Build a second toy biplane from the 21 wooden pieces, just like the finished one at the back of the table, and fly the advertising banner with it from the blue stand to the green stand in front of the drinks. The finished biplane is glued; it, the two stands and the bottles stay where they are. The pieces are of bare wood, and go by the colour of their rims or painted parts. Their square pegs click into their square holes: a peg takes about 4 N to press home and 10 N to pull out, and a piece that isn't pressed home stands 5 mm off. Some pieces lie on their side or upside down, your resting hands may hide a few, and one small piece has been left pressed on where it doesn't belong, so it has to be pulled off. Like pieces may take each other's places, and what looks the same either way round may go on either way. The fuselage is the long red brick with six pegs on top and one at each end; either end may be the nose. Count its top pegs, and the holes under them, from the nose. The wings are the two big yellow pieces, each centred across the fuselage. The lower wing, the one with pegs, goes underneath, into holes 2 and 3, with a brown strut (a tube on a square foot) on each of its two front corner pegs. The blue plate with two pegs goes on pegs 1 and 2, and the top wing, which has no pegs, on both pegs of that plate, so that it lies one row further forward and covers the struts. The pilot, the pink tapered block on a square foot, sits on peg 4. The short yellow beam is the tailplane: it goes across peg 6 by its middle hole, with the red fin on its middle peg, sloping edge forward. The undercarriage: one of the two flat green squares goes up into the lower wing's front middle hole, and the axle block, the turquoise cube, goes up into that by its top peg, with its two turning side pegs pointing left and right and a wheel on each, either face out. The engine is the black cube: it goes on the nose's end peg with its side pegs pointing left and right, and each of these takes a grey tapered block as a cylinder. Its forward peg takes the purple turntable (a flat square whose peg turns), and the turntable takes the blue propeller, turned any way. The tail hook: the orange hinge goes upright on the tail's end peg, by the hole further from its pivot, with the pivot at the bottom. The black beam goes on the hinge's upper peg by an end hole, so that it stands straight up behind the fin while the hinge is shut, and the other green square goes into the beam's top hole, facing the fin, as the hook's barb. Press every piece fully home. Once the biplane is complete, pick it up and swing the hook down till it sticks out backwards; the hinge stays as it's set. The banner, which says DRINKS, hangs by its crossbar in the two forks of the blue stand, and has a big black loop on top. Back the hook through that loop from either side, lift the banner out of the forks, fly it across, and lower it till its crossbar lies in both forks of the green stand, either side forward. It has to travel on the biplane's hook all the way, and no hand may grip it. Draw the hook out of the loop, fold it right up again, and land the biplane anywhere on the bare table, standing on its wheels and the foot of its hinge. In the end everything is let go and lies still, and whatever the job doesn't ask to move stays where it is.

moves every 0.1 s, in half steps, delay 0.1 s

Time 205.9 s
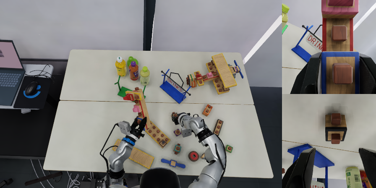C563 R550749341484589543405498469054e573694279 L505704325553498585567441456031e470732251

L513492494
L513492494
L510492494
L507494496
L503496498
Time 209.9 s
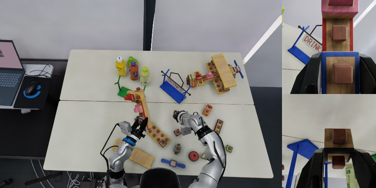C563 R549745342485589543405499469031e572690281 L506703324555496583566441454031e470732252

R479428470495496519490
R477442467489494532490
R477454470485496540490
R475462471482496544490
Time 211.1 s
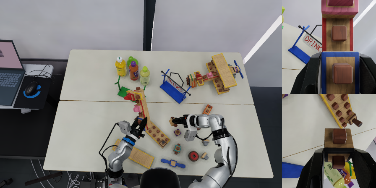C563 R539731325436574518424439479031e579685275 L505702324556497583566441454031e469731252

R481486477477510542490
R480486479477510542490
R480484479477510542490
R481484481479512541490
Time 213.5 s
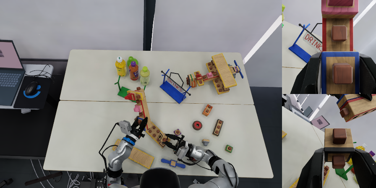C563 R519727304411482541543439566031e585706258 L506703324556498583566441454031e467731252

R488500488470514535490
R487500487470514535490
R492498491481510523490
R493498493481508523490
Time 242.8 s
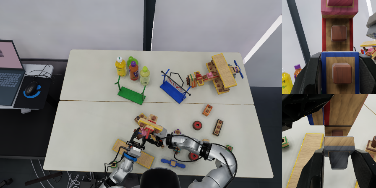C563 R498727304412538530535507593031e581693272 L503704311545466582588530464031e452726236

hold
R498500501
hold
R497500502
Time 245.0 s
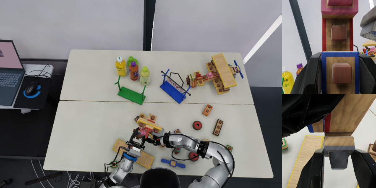C563 R496726305413539530535507594031e579694274 L502704312543466583589530466031e452726236

R491484501504498507490 L513502494497506499490
R491482501504498507490 L513502494497506499490
R491484501504498507490 L512502493500506500490
R491484501503500508490 L510502494500508500490
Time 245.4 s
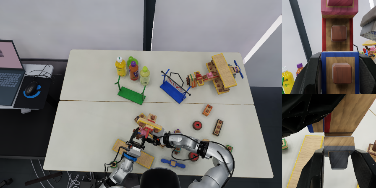C563 R496726305413539530535507593031e579694274 L502704312543466584589530466031e452726236

R492484503504500507490 L510502494500508500490
R491484501501498506490 L511502495497506499490
R491484501503498505490 L511502495498506501490
R491484501503498505490 L511502495498506501490
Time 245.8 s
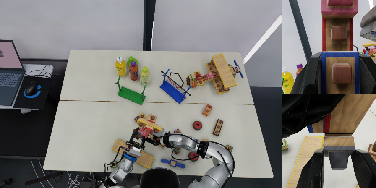C563 R496726305413538530535507594031e579694274 L502704312543465583589530466031e452726236

R492486503503500505490 L511502495500506500490
R492486503503500505490 L511502495498506501490
R492484503505498509490 L513504494498506501490
R489482502506498510490 L513504494497508499490
R489480502505498509490 L515504493497508499490
R489480502503500505490 L511504495497506499490
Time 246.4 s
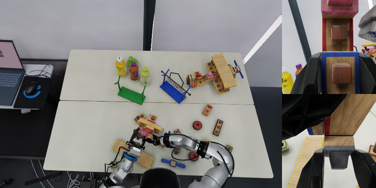C563 R495726305412537530535507594031e579694274 L502704311544466583589530465031e452726236

R489480502 L511504495498506501490
R489480502 L511504495498506501490
R490480504503500505490 L511504495498506501490
R490480504503500505490 L511504495498506501490
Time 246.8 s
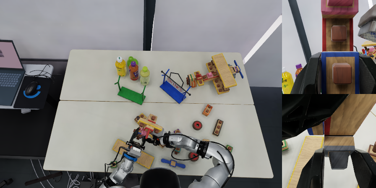C563 R495726305412538530535507594031e579694274 L502704311544466583589530465031e452726236

R490480504504500507490 L511504495497506499490
R490480504504500507490 L511504495497506499490
R490480504504500507490 L511504495498506501490
R490480504504500507490 L513504494498506501490
R493486504503500505490 L513504494498506501490
R495490503 L511504495498506501490
R496494505501502502490 L507502496
R496498505 L503500498500504500490
R496498505 L500498500500502500490
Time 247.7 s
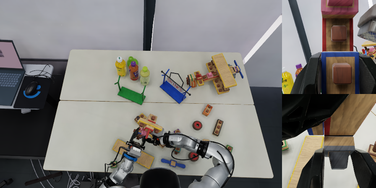C563 R495726305412538530535507594031e579694274 L502704311544466583589529465031e452726236

R498498504 L498498501501500502490
R497496502
R498496501
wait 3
R503498501500502500490
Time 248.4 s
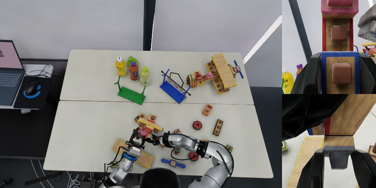C563 R495726305412538530535507593031e578694275 L502704312544466583589530466031e452726236

R508500497
R511504498 L500500500
R512506497499502498490 L498500501500498500490
R511508498 L495502503
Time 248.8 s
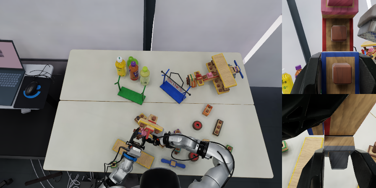C563 R495726305412537531535507593031e579694274 L502703311545465582588531464031e452726236

R509506499 L495502503
R507506500 L496502505
R507506500 L496502505
R507508500 L495502503
R507508500 L495502503
R504506500 L495502503
R504506500 L495502503
R504506500 L495502503
R504506500 L495502503
R503504501 L495502503
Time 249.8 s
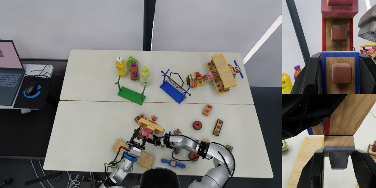C563 R496726305412537531536507593031e579693274 L503703311546465582588530464031e452726236

L497500502
R500500500 L498500501
R501500502500500500520
R500500500500500500520
R498498501501500502514
R496498498 L506494494503506501490
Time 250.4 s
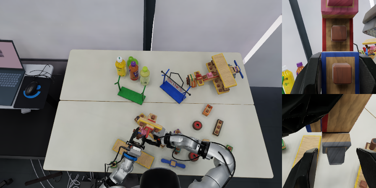C563 R497726306413538532537506593049e580693273 L502704312543467584589530466031e452726236

R495498496 L506494494
R495498496 L504496495
R495498496 L502498499
R514496492 L502498499
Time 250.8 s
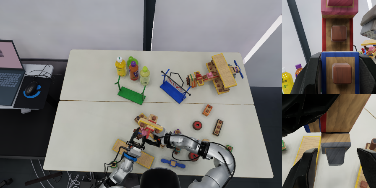C563 R497726306413538532537507592049e580693273 L502704311545466583588531465031e452726236

R535494488502500503500
R555504487500510507500
R563514487497518511500
R563522487494528513500
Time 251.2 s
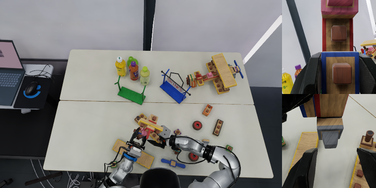C563 R502727305414537535540508591049e584693269 L503704311545466582588531464031e452726236

R560522491494534513500
R560524494493538511500
R561524495494538509500
R563526496493540507500
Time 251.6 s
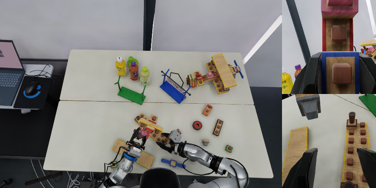C563 R516732304422534553560517578049e590693258 L503704311545466582588531464031e452726236

R564530493491540505500
R566530492489540502500
R567530491490540499500
R569530490489542497500
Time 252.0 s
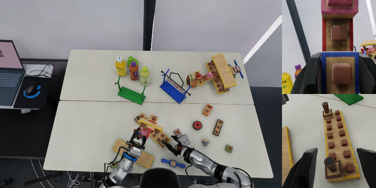C563 R528737305437535569577521560049e592693251 L503704311545466582588531464031e452726236

R571530489486542497500
R574528490487542494500
R575530489486542492500
R576530486485542491500
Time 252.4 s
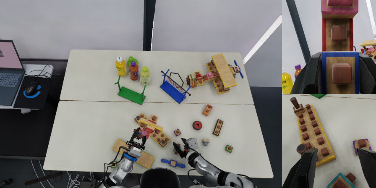C563 R541742305457541580590521537049e593690246 L503704311545466582588531464031e452726236

R578528485483540487500
R579526484482540485500
R581528483483540484500
R583526479482540483500
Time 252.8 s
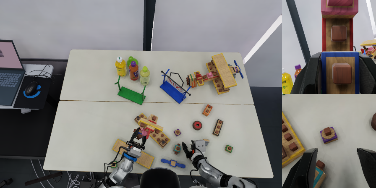C563 R555746305481550585598515513049e594688244 L503704311545466582588531464031e452726236

R584524481481538481500
R559518482484526486500
R551516483485520488500
R549514484487520487500
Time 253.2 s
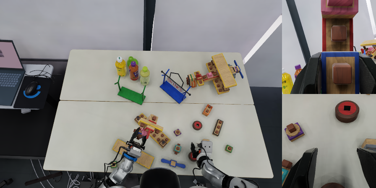C563 R568749304502557582600507493049e594685243 L503704311545466582588531464031e452726236

R553512484488520484500e501492490
R541510486490516487500
R537508491492508491500
R531506497496504493500
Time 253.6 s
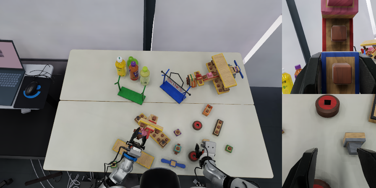C563 R574750302513560579599500484049e594684242 L503704311545466582588531464031e452726236

R532508494495502496500
R526508493496502498500
R525508491495504496500
R525510491495504496500
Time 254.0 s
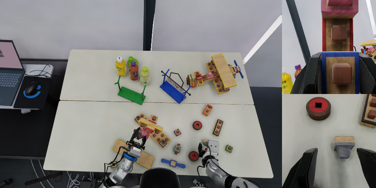C563 R579750304516560578598498482049e594683242 L503704311545466582588531464031e452726236

R525510491495502496500
R523508491
R517508489
R513508490
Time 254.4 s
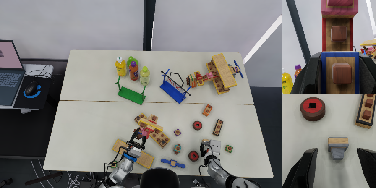C563 R582751304517560578598497481049e594683242 L503704311545466582588531464031e452726236

R508508490
R508508490
R508506490
R508508490
R506506491
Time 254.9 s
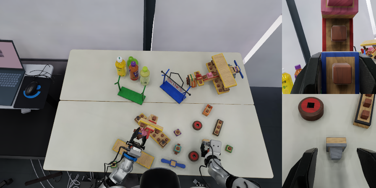C563 R582751303517560578598497481049e594683242 L503704311545466582588531464031e452726236

R505506492
R501504494
hold
hold
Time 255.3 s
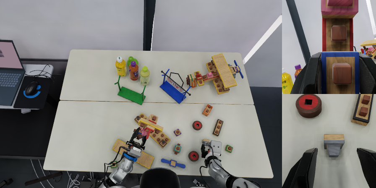C563 R583751303518561577598496481049e594683242 L503704311545466582588531464031e452726236

hold
R501512509
R502526518
R502522515
R504522514
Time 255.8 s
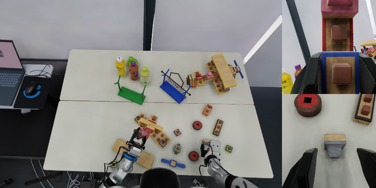C563 R583754304518562577598496480049e594685242 L503704311545466582588531464031e452726236

R504520514
R501522516
R500512512
R500510512
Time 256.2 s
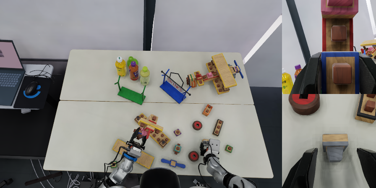C563 R584758306518562576598496479049e594689243 L503704311545466582588531464031e452726236

R498510513
R497512514
R498512513
R498512513
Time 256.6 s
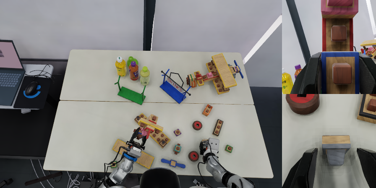C563 R584760307518562576598496480049e593692244 L503704311545466582588531464031e452726236

R499508510
R498502508502498499467
R496498505503498501467
R494498506503498501480
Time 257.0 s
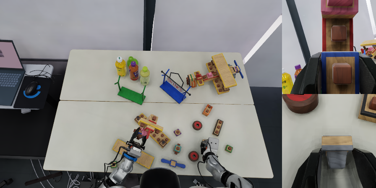C563 R584762308519562576598496480034e593693245 L503704311545466582588531464031e452726236

R496498505503498501486
R496498505503498501486
R495498503500498500486
R497498502
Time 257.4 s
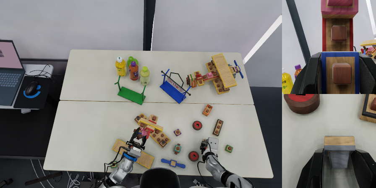C563 R584762308518562577598496480031e593693245 L503704311545466582588531464031e452726236

hold
hold
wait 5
R500488500 L495502503506504506490
R498476497502500499490 L488502507513510513490
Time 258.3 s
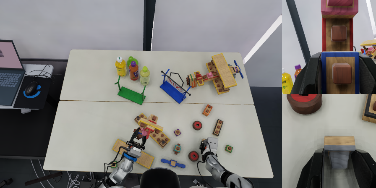C563 R583761308517562577598496481031e593693245 L503704311546466582588531464031e451725237

R495474496 L487504510519518519490
R493480497 L488502507523522521490
R491486496 L491502505525524525490
R493488497 L491500505525524525490
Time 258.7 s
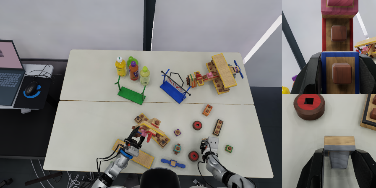C563 R582757308517561578598495482031e593690244 L502704312559464572578546458031e448722241

R490490499 L491500505526524526490
R488490500499500503490 L491502505525522525490
R484492505500498504490 L490502506526520526490
R484492505500496504490 L490502506526518526490
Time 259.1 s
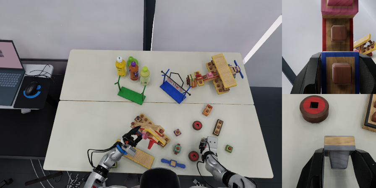C563 R581755309516561578598496483031e594689244 L503705312576465555562565456031e445719248

R481492507501496506490 L490504506525518529490
R480492505500494507490 L491506505526518531490
R481492507500494507490 L491506505526516531490
R479492508499494506490 L490504506526514531490
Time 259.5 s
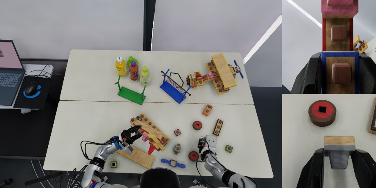C563 R578753310512560579599499486031e594688245 L503705312588472538543581461031e444716255

R476492508499494506490 L491504508526512531490
R476492508501494506490 L489504509526512531490
R476492508501494506490 L489504509526510531490
R475490509501494506490 L489504509526510531490
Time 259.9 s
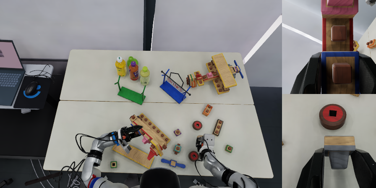C563 R574752311508561579599501489031e594687245 L504706311595483526524592470031e444713261

R470490509500492507490 L490502511527508533490
R471492506500492507490 L491500512527506533490
R469492507500492507490 L491500512527506533490
R469490507500492507490 L491496512528504530490
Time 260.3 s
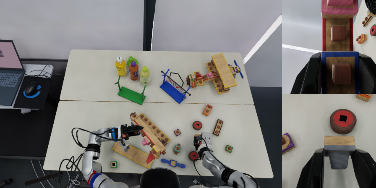C563 R570749313502560580600503494031e594687246 L504708311599503514499599487031e445708268

R468488508501492509490 L490494514530504529490
R466488507501490509490 L490494514531502530490
R468488508503490508490 L491492515531502530490
R465488508501490506490 L491492515531500530490
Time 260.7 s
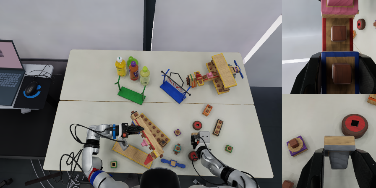C563 R565747314497559580600506499031e593687247 L503709311598519510481598502031e446704271

R465488508500490507490 L492490514532500529490
R462486507501490509490 L492490514532500529490
R464486506501490509490 L495488515532500529490
R461484505503488508490 L495488515532498529490
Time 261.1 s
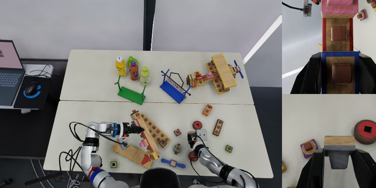C563 R559745315490558581599509506031e593687248 L503711311591540510459588523031e445701273

R459482506503488508490 L495488515534496528490
R459484506503488508490 L496486517533496527490
R458482505503488508490 L497484518533496527490e489470497
R458482505503488508490 L497486518533496527490e488466496
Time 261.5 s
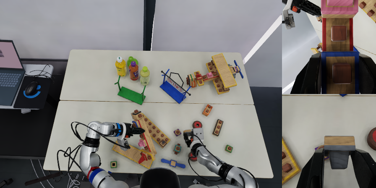C563 R553742316482556581598512513031e593688249 L502712312582555517443572540031e444698273

R455480504503486508490 L498490515532496529490
R455480504504486510490 L503490512532496525490
R454478502502486511490 L498488515533494527490
R454476502504486510490 L496490517534494528490
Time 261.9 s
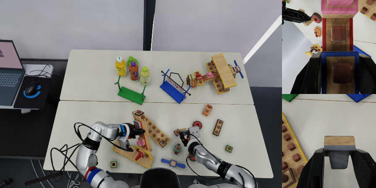C563 R547739317475554580597514520031e593688251 L502712312571565526433554551031e443693273

R452474502504484510490e497514507 L496488517534494528490
R451476500504484510490e497516507 L496488517534492528490
R451472500505482509490 L494488518532492529490
R451470500505482509490 L494488518532492529490
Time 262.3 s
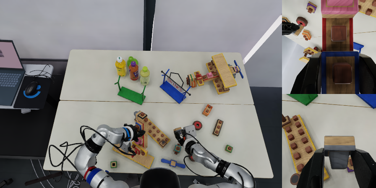C563 R539734317465551578594519530031e592690252 L501713313556572540425525561031e443691273

R450468498505482509490 L492492517530492529490
R449468497505482509490 L492492517530492529490
R449470494504482510490 L490492518530492529490
R452472494504482510490 L492492517526494524490
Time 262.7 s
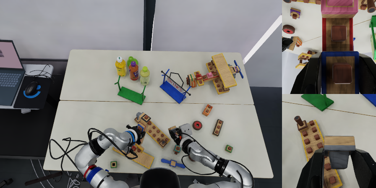C563 R531729316456547576590520540031e591690255 L501713313542574552423499564031e444688275

R461476494504484510490 L493492516520494518490
R466480495503488508490 L493490516517494516490
R472482496503490508490 L494488518515494512490
R474482495503490508490 L495490515510494508490
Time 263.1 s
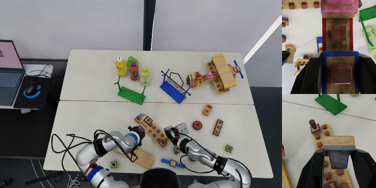C563 R525726315448544573585522547031e591691256 L500713314532573560425480563031e445686276

R478484495501492506490 L497490514510494505490
R478484495501492506490 L497488514510494505490
R477484498501492506490 L497488514510494505490
R480486498501492506490 L497486514509494504490
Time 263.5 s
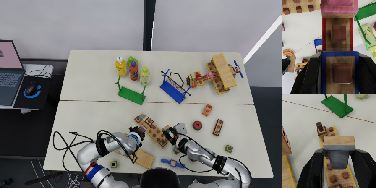C563 R522724314444542572583523551031e590691257 L499714314528572563428472563031e446686277

R485488498501494506490 L497488514507492500490
R492492498e497512499 L500486514505492497490e500486500
R493494500e497512499 L500486514504492495490e500488500
R494494501 L498486513502494496490
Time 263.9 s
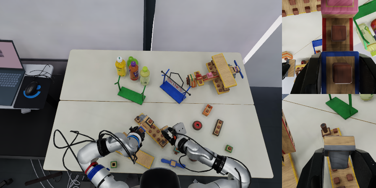C563 R520723314442541570581524553031e590691258 L499714314525572565428469562031e446685278

R495494503 L498488513502494496490
R497494502 L498488513502494496490
R497496502 L500490507
R498496501 L500494504
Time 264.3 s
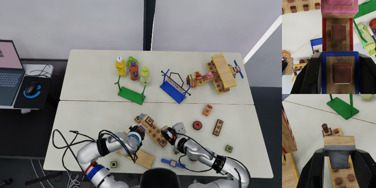C563 R520722314441540570581525554031e590692258 L499713315525571566427469561031e446684277

L501496502
hold
hold
R480486494502492503490 L494502501507502515490
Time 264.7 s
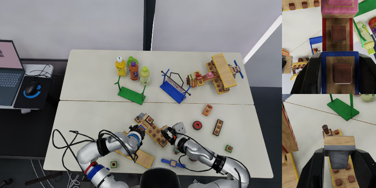C563 R520722314441540570581525554031e590692258 L499712316525571566426469560031e447683278

R460472489505482509490 L490504504513504529490
R445460483508472514490 L484510501515506535490
R447462479507472515490 L482516497508506532490
R462470484506478513490 L482514497506504525490e502474499
